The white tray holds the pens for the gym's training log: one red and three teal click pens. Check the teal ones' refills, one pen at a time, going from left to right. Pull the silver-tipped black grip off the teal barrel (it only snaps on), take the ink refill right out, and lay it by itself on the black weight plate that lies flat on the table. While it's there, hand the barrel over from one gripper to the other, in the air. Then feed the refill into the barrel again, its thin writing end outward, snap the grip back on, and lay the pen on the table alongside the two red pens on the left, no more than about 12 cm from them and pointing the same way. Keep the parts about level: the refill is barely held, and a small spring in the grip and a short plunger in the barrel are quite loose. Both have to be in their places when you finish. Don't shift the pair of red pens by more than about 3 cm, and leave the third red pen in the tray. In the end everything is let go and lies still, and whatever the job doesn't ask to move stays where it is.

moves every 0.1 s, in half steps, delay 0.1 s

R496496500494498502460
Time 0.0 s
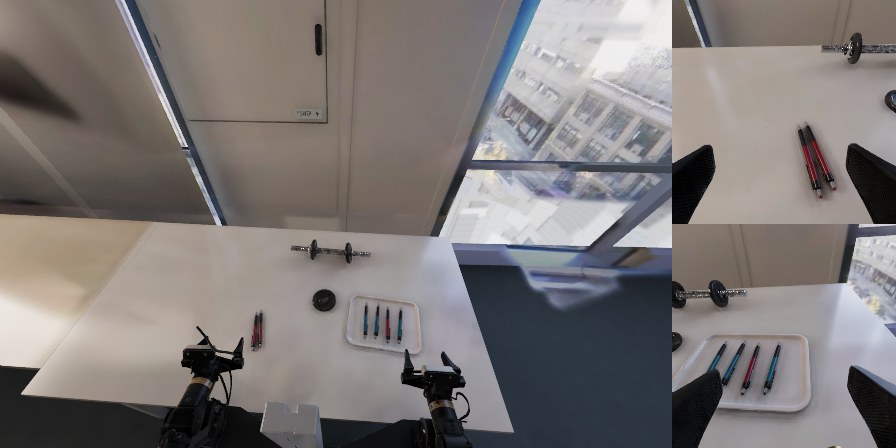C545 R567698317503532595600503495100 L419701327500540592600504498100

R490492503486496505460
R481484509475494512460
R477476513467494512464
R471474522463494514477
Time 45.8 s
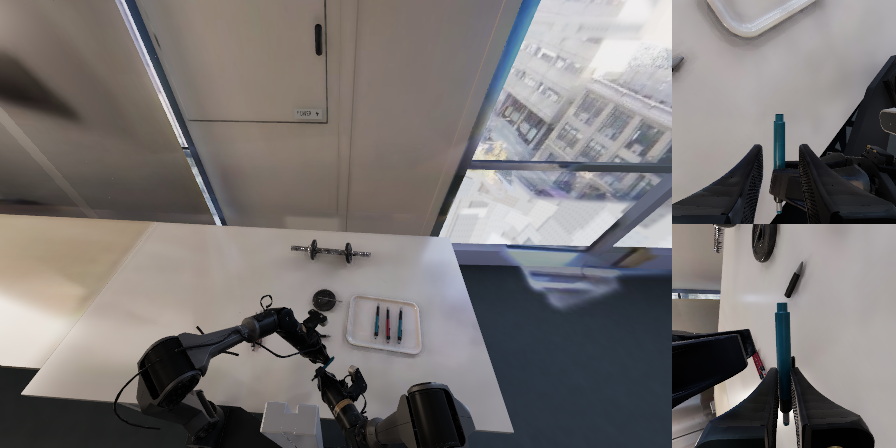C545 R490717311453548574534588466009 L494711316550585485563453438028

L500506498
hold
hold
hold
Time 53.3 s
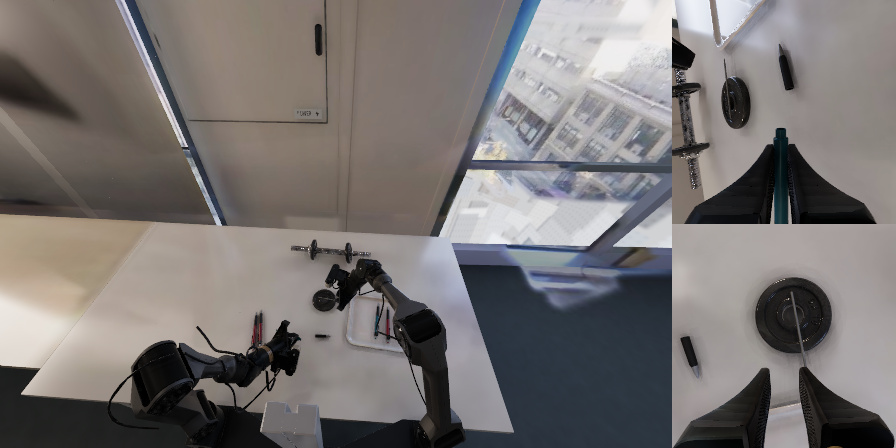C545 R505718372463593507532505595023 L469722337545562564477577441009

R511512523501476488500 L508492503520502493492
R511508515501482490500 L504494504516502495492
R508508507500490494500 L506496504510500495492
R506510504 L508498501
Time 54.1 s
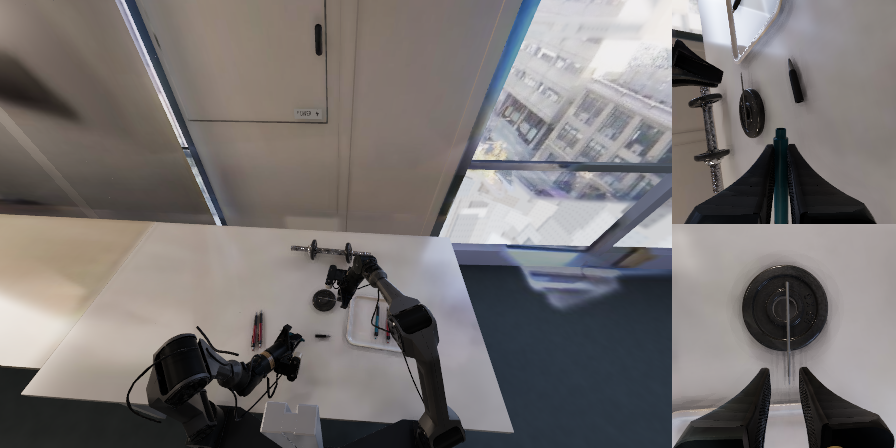C545 R507722375468595504520503598023 L472721336549555568477583449009

R504508500 L506498506
R504504500 L504498506
L504498508
L502498508
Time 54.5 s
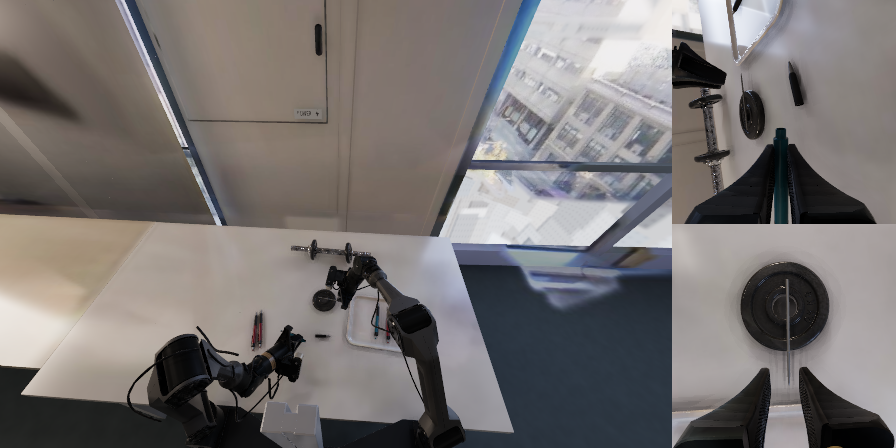C545 R507723375468595504519503598023 L472721336549555568477583449009

L502498508
L502498506
L502498504
hold
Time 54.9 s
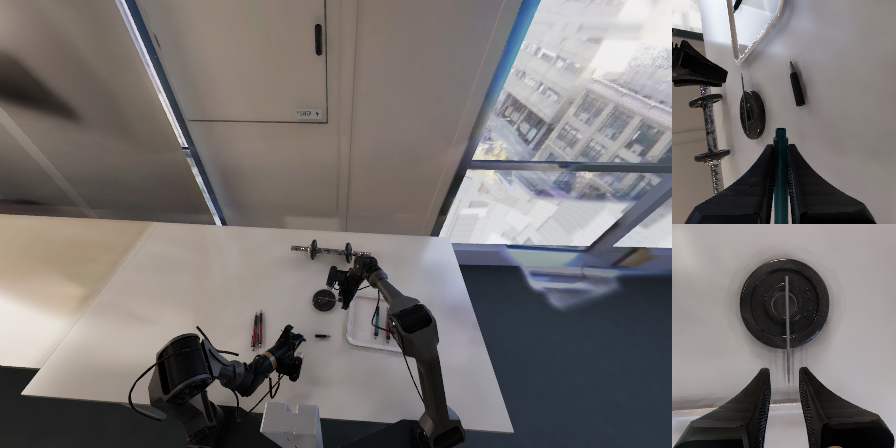C545 R508724375468595503520503598023 L473721336549554568478583449009

hold
hold
hold
R492516504500502502500
R487532509
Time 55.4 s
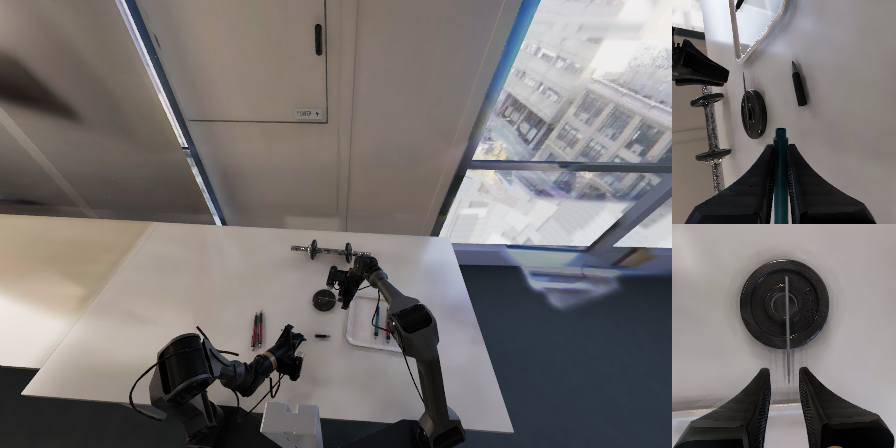C545 R507724375468595504520503598023 L473721336549554569478584450009

R487544509
R488550505
R490538501
R490526499
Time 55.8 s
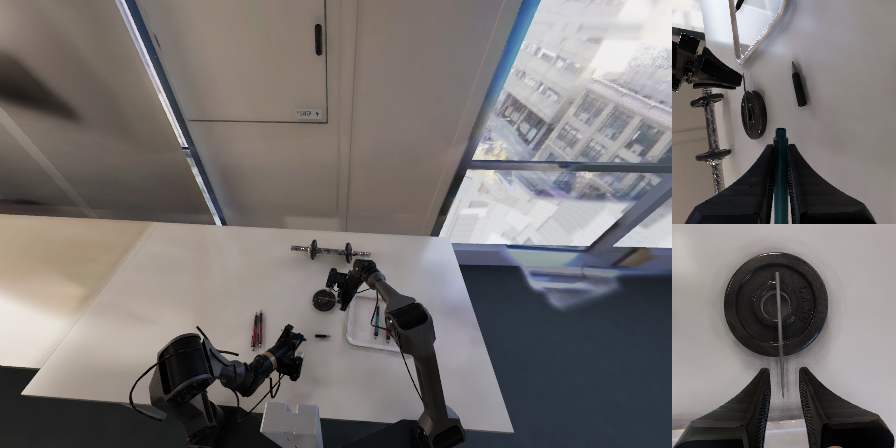C545 R507731377468595504523504597023 L473721336549554569478584450009

R492516499
R492510499
R492506497500498500485
R492504497500498500485
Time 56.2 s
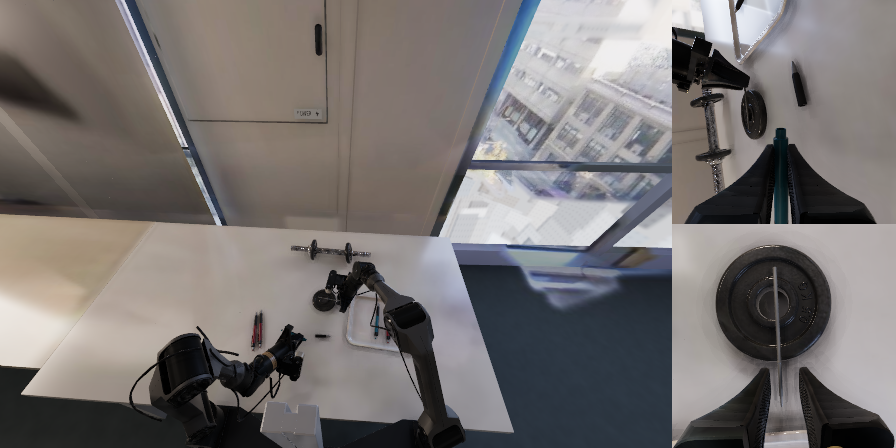C545 R506733377467594504523504597014 L473721336549554569478584450009

R494504494500498500494
R494502494
R494502494
R494500496
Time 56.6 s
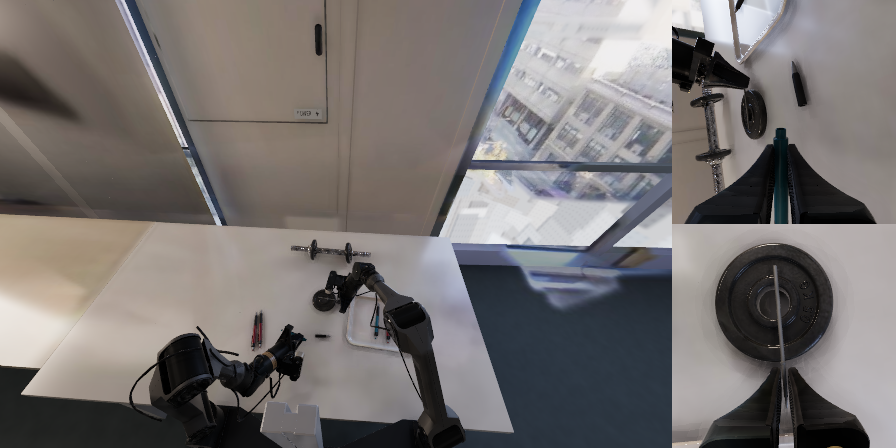C545 R506734377467594504523504597006 L473721336549554569478584450009

R496500498500498500494
R498500500500498500494
hold
hold
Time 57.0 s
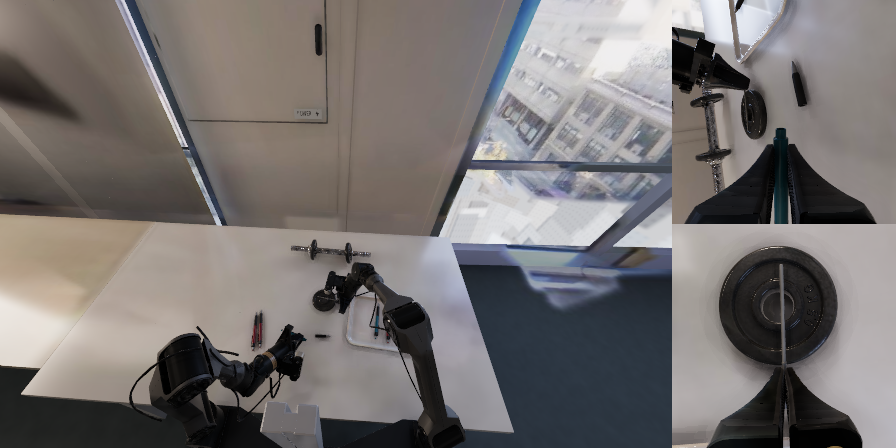C545 R506734376467594504522504598001 L473721336549554569478584450009

hold
R500492500
R500484500
R500466502
R500452502
R502450474496502500500
R506456443492506502500
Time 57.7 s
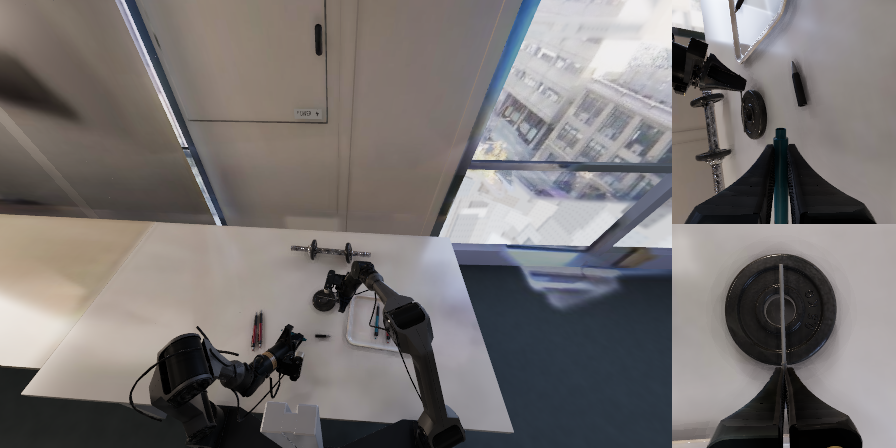C545 R505730376467594503521505598001 L473721336549554569478584450009

R511464421488506503500
R506480439490506501500
R504484440488506503500
R504484430486508505500
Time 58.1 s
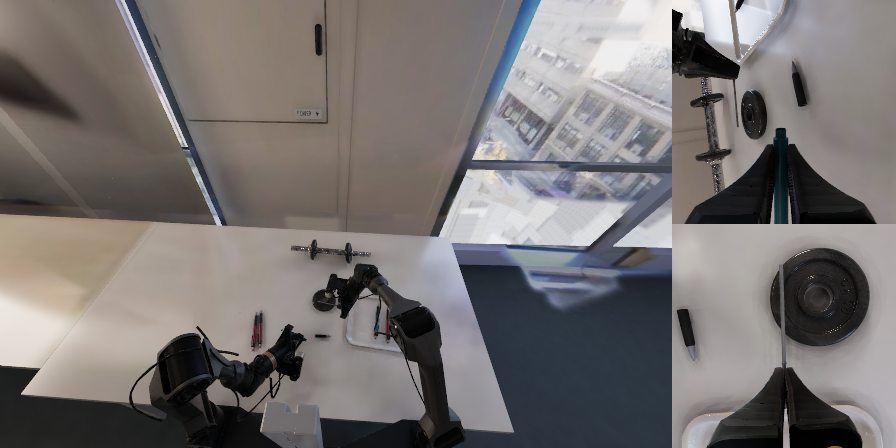C545 R506726366466594498523510597001 L473721336549554569478584450009

R507484415484510505500
R504486438490508505500
R502486438490508505500
R504486432488508505500
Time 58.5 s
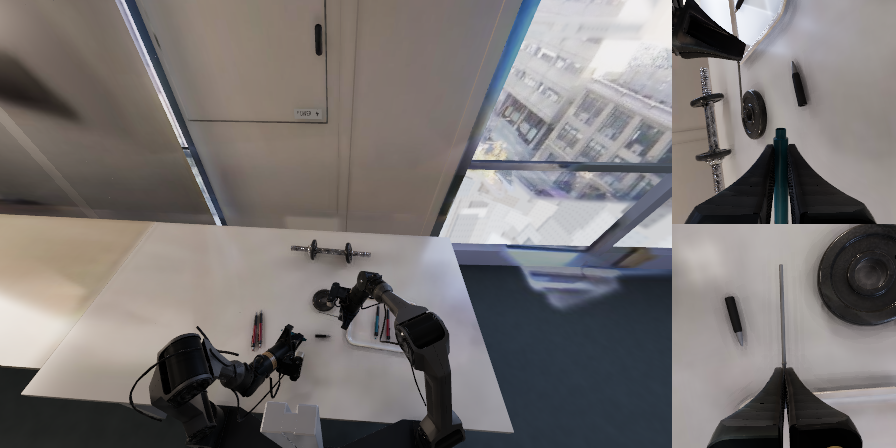C545 R508724353464593491527520594001 L473721336549554569478584450009

R505486418486510505500
R502490440490508505500
R502490438490508505500
R502490432488508505500
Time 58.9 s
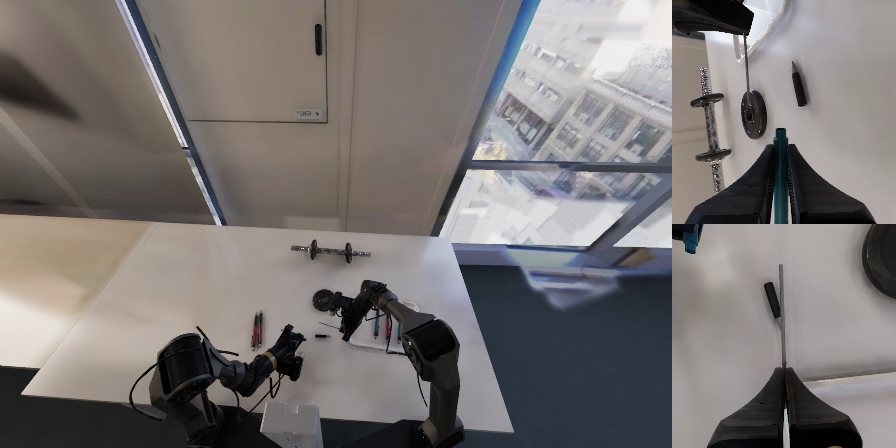C545 R508723341462591486530527592001 L473721336549554569478584450009

R503490416486510505500
R502490438488508505500
R500492440490508505500
R498492442490508505500
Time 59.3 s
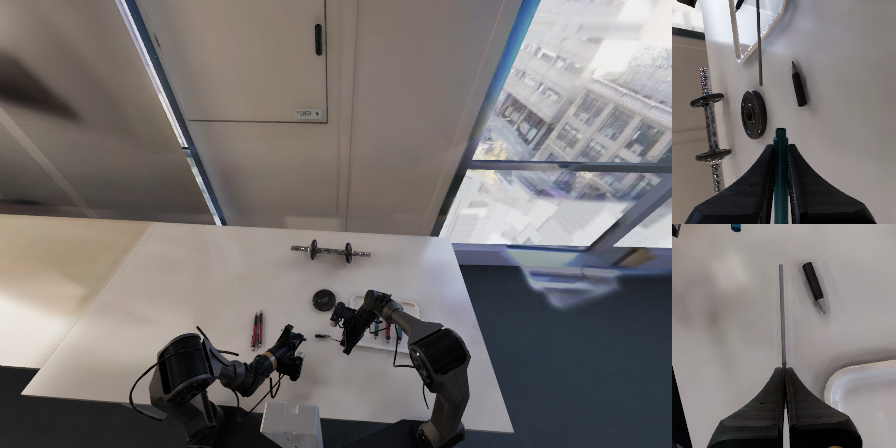C545 R509722330459589481533534588001 L473721336549554569478584450009

R498492440490506505500
R499492448492506504500
R500492462494506502500
R491494481 L504500500
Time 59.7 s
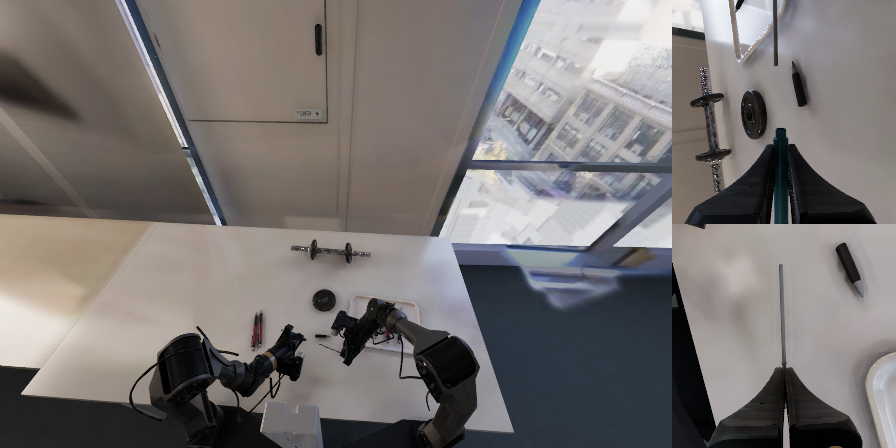C545 R508722322457588478534538586001 L473721336549554569478584450009

R484496497 L508500498
R482496505 L508500498
R486496507 L506500498
R490498507 L508502496
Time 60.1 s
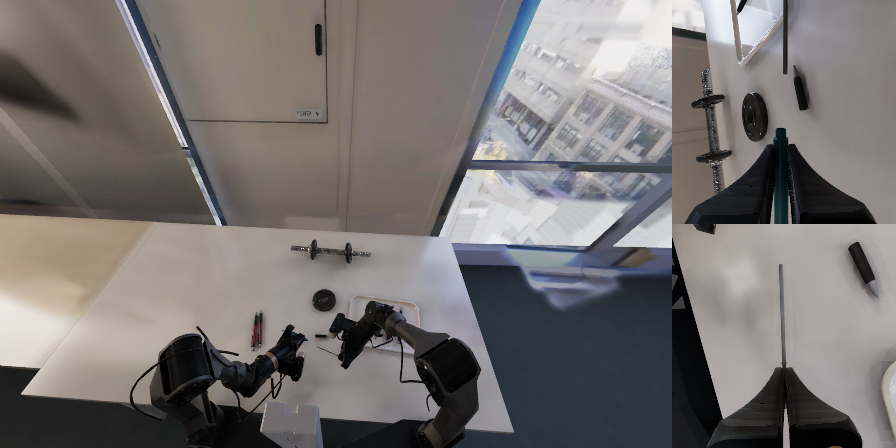C545 R506721320457587478535539585001 L474721336549553569479584450009

R494498504 L512502493
R496498504 L508502496
R498498504 L508502496
R498498504 L510504493
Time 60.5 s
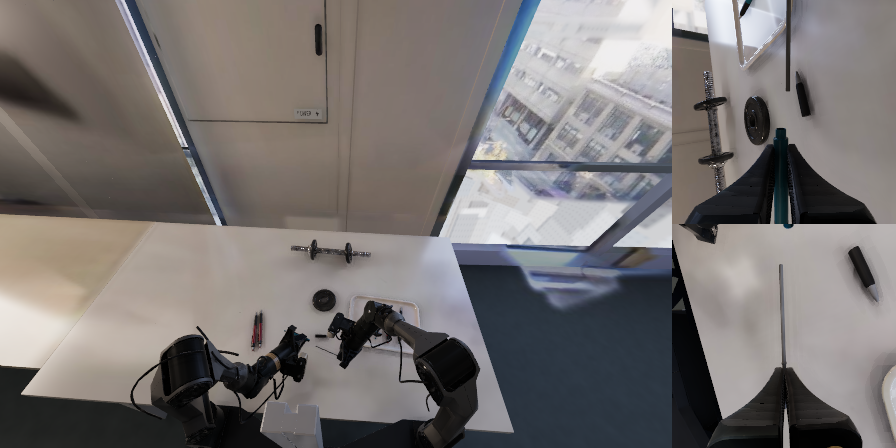C545 R506721320457587478535539585001 L476721336549553569480584450009

R498500504 L508506494
L504506496
L500508496
L498506496
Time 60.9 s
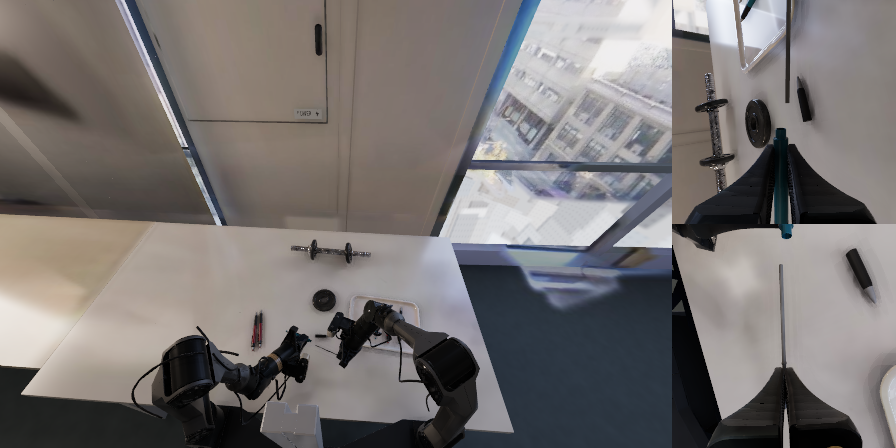C545 R506721321457587478536539585001 L477720335549553569480584450009

L498506498
L498506498
L498504498
hold
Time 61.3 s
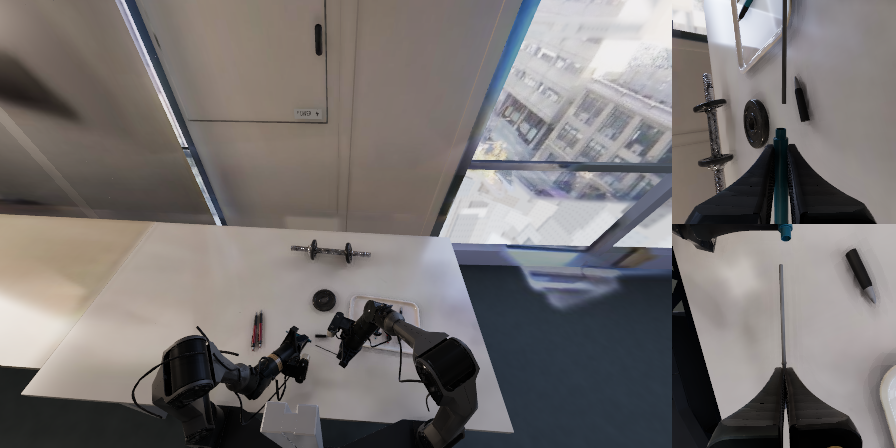C545 R506721321457587478536539585001 L477721335549554569479584450009

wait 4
R500500502
R502502502
R502502504 L506500498
R502504504 L512500495
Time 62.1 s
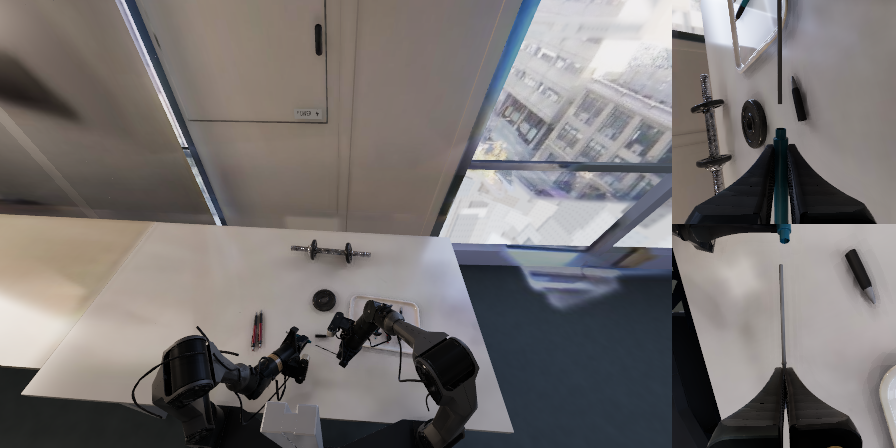C545 R506721321457587478536539585001 L477721335549554569478584450009

R502504504 L510500495
R502502504 L512502495
R502500504 L512504495
R502500504 L510504495
